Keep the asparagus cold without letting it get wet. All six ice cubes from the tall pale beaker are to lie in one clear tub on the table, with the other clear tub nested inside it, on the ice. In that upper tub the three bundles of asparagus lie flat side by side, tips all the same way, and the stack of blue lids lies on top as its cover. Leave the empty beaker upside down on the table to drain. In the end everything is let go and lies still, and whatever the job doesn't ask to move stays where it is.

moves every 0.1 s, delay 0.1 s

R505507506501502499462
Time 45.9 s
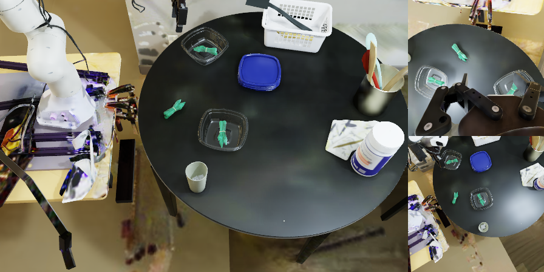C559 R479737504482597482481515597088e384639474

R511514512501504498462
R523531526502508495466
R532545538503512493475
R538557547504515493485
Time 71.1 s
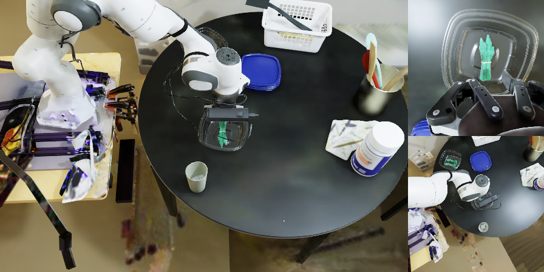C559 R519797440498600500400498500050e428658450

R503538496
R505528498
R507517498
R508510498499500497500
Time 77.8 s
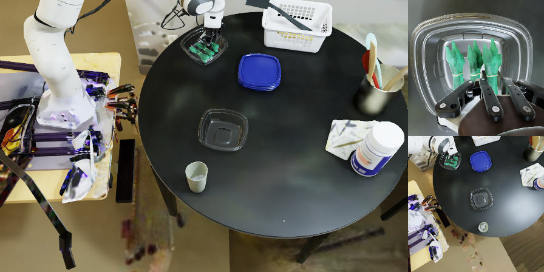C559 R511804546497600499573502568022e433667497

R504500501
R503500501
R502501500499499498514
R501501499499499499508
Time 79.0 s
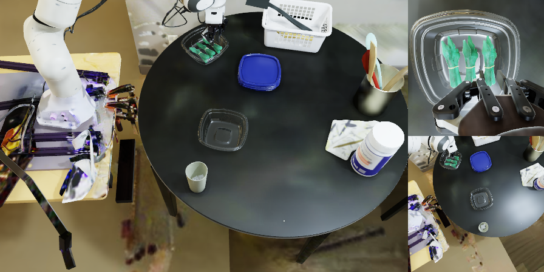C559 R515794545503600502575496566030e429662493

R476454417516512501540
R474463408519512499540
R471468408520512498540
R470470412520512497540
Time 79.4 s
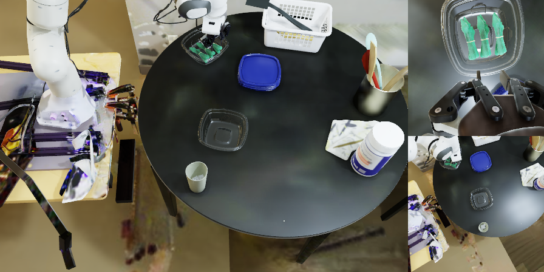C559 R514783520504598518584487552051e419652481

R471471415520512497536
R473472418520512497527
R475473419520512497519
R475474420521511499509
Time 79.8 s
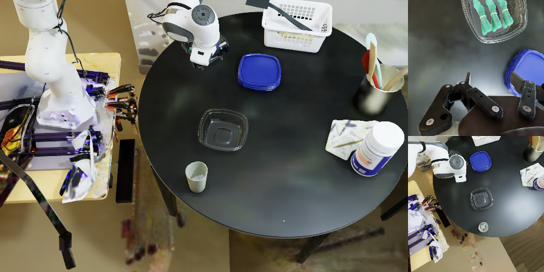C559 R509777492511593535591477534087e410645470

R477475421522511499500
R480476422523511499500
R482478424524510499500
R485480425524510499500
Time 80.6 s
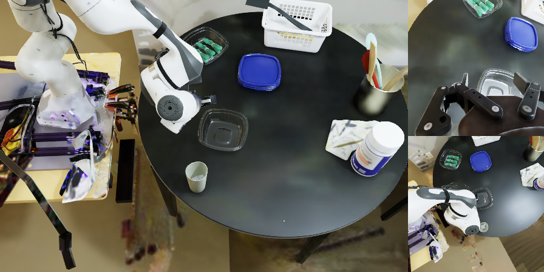C559 R497769443520575563597475499087e406645454

R503498418526509501500
R504499417526508501500
R505501415526507501500
R506502413526507501500
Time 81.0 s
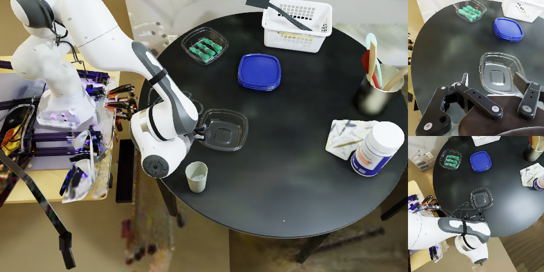C559 R492768415525558577597483481087e417656437

R506503412527506502500
R506503411527506503500
R506509414525506503500
R506516418524505503500
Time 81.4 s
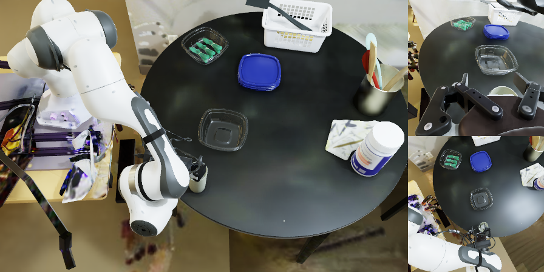C559 R490770393529543585595493471087e423672419

R507527436519503500500
R508534451514501498500
R510528469509499496500
R511518481506499496500
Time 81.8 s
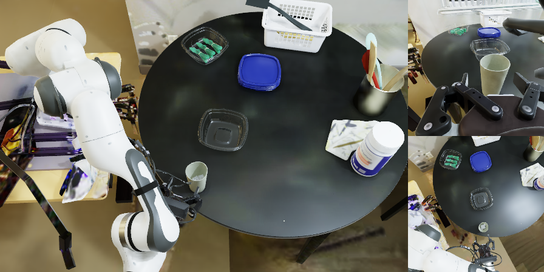C559 R488781375532531589594503465087e422695402

R511502489504499495500
R511490491503499495500
R509483492503500495500
R507482492503501495500
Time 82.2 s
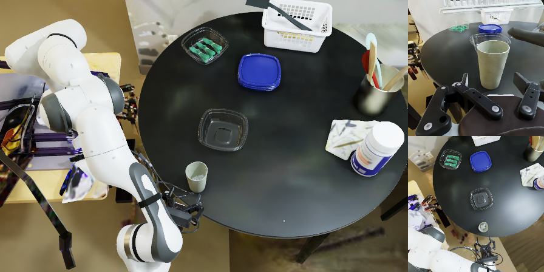C559 R489788373530530591594504467087e422706399

R506483494503501495500
R505485495504502494500
R504488495503502495500
R502493496502502497500
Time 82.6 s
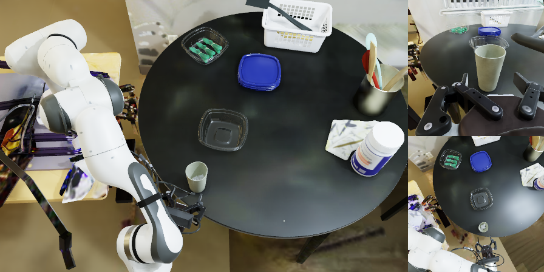C559 R490784372531528591594502467087e421707398

R501497498
R502499500
R502500502
R502500502
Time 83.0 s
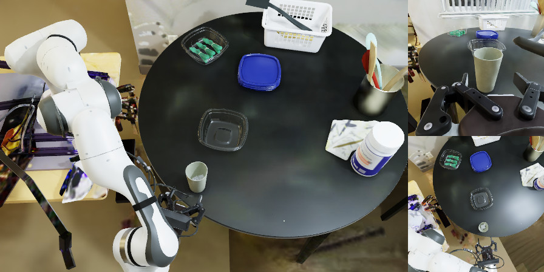C559 R490783371533526591594500466087e420708398

hold
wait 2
R502508506505499498500
R505514510511499496500
R510522522516499494500
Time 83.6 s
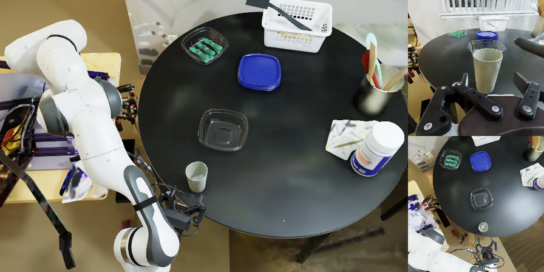C559 R491784373533523592594501466087e421711397

R513528530520500493500
R514524537517501494500
R514517539512501495500
R512507534507500496500
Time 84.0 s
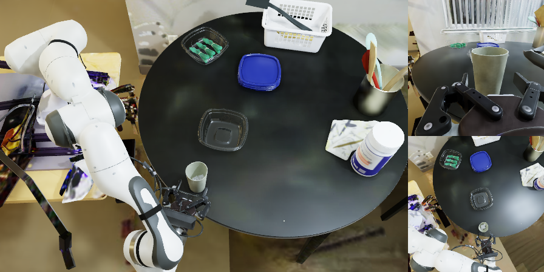C559 R496792383533504594594502467087e421720397

R510499529503500497500
R507497520
R504497512
R501497506498502498500
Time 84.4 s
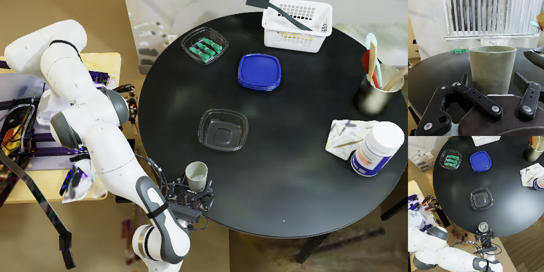C559 R498792390531499595595503469087e423721398

R500498503498503498500
R500499503498503498500
R500499503498503498500
R499499503499502499460
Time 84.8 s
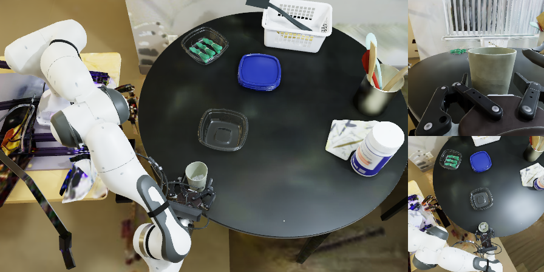C559 R499792390533500595595501467087e424720398

R497500505500501500460
R497503506501501501460
R497505506501500501460
R498506504501500501460
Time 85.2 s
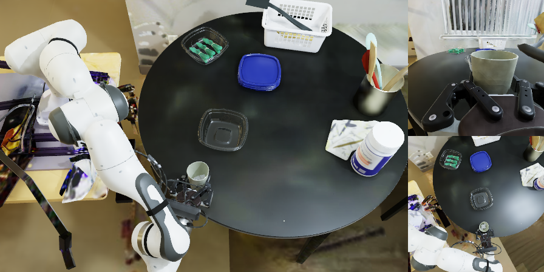C559 R499790390534500594594500466066e424717398

R499506503500499501460
R499506502500499501460
R499506501
R499506501
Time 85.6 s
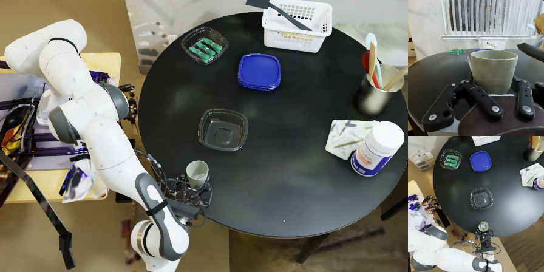C559 R499790390534500594594500466066e424715399

R499506501
R499499501
R499492500
R500474500
R501456500498499500490
R513442509491501496490
R524433518485504492490
R538441533476505486490
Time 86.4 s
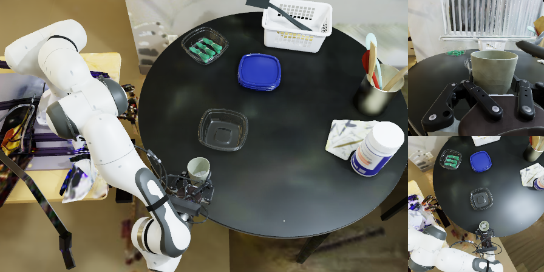C559 R502782391535504593593495465066e425705402

R546451546470506482490
R546465551467505480490
R542474551467504480490
R535482545468504481490
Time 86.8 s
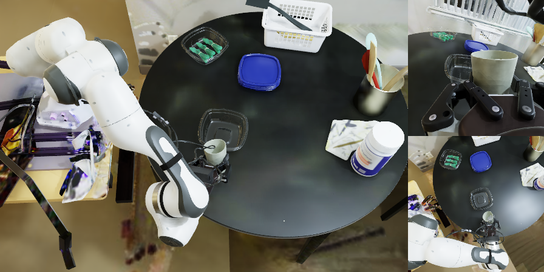C559 R518774403541528587589467469066e428683415

R531486538469503481490
R527490531471502482490
R526493528471501483490
R525499524472500484490
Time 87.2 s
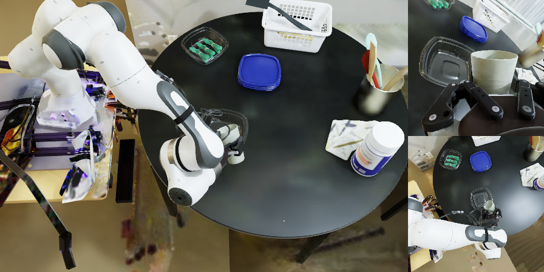C559 R528775413547546575583447481066e429669428

R525503523472499485490
R523508520474498486490
R521510517476498487490
R516507511482498490490
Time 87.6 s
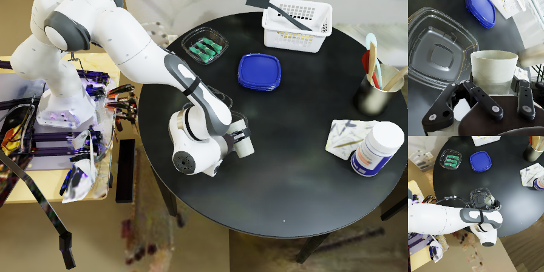C559 R535780420552561560575434501066e429663438

R512502506487499492490
R509494500493500494490
R508489497497501495490
R507485496500501495490
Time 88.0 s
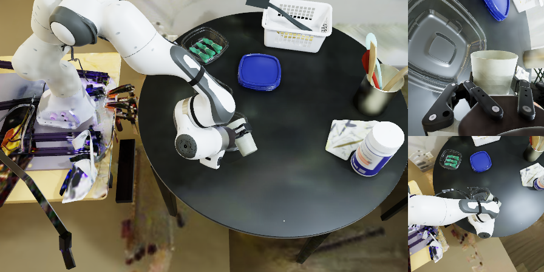C559 R537785423553567552572432513066e431663442

R508484497501501496490
R508484498501501496490
R508484498501501496490
R507486498501501497490
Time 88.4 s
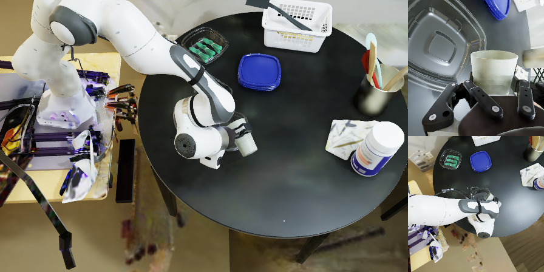C559 R538784423555567551571431513066e430662442

R505490498
R502495499
hold
hold
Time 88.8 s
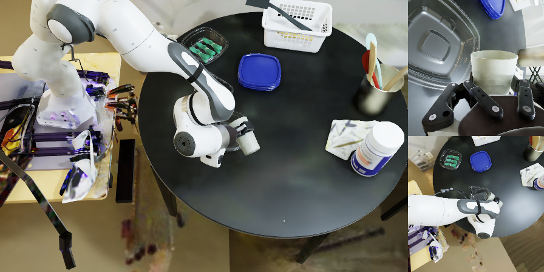C559 R539781422556566550570430513066e429661442

R500501502
R500502502
R500502502
R500502501
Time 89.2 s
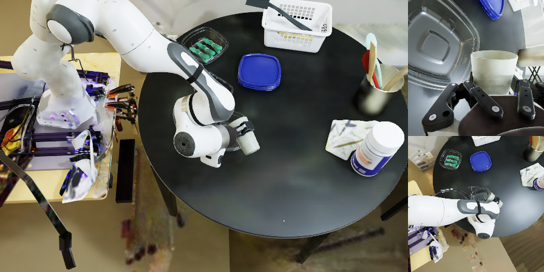C559 R539781423556565551570430513066e429661442

hold
hold
R501502499
R501502499
hold
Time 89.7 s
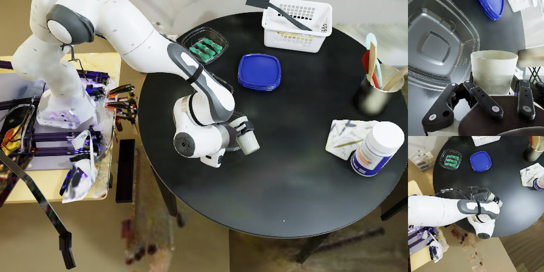C559 R539781423556565551570430512066e429661442

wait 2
R502499499
R502499499
R502499499
R502501501496496497490
R502504503493493496490
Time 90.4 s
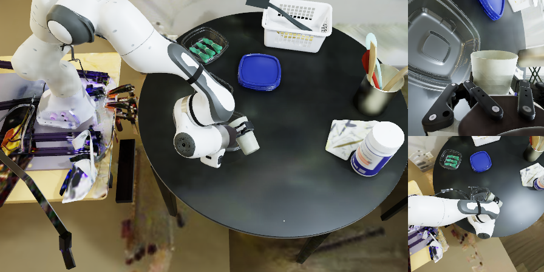C559 R539781423556565551570430513066e429662442

R503508507486486492490
R504512510481481490490
R505513512477478488490
R505514512476477488490
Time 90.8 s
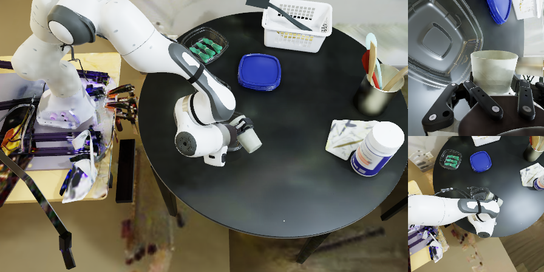C559 R539783425555566551558426532066e430662442

R505511511476478489490
R505509508477478489490
R504506507478479489490
R504505506479479489490
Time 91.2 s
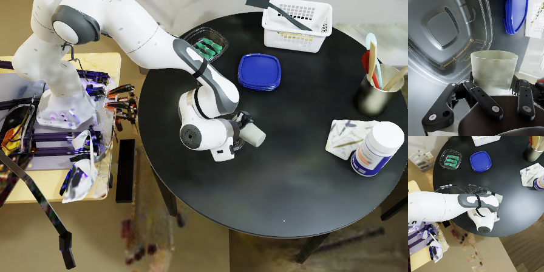C559 R541784429553568550542427555066e431662443

R503506505480480489490
R502506505481481489490
R502506505482482490490
R501506505483483490490
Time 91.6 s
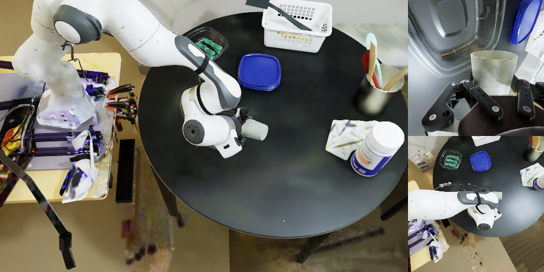C559 R542784431553569549521433572066e431662444

R500506505484484490490
R499505504485484489490
R498505504486484488490
R497504503486485488490
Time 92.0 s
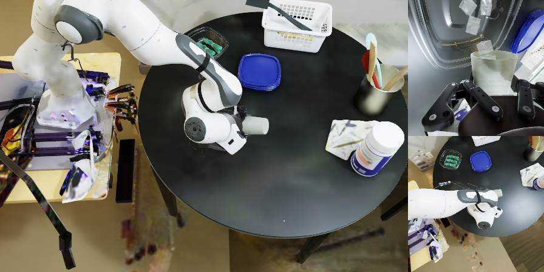C559 R543785433552570549501442581066e431662444

R495503503487485485490
R493503503488485484490
R489501503489484481490
R485499503490483479490
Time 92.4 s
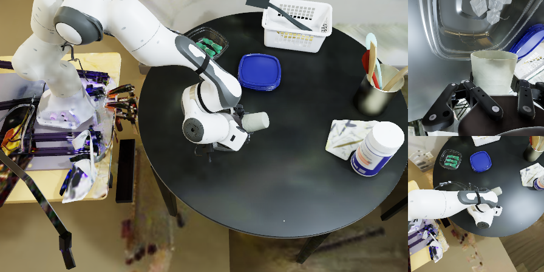C559 R543785434555566551476454586066e431662443

R480489503491483475490
R476478502492483472490
R470464495494484471490
R464453489496485471490
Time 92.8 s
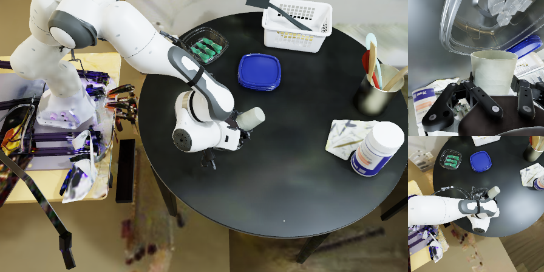C559 R540781434562554557451469582066e427661439

R458452468499487475490
R453457450501487478490
R449472436504487480490
R449485428505485481490
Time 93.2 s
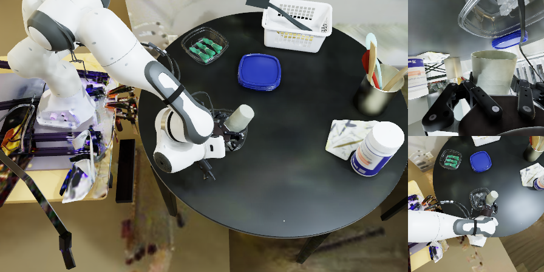C559 R528767420566535566435482574066e420661431

R454500426506485481490
R460512426507484481490
R466529432507484482490
R471542437506484483490
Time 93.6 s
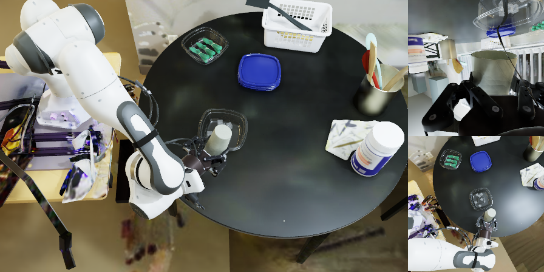C559 R513763397564516576425491565066e416671415

R479555451504486487490
R486562463503488490490
R494554479501490494490
R499542489500492496490
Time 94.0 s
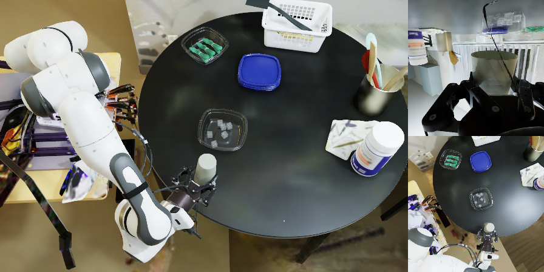C559 R506777383559504581419497559066e417691401

R502525496498493498490
R502512499498494499490
R501505501497495500490
R500503502497496500490
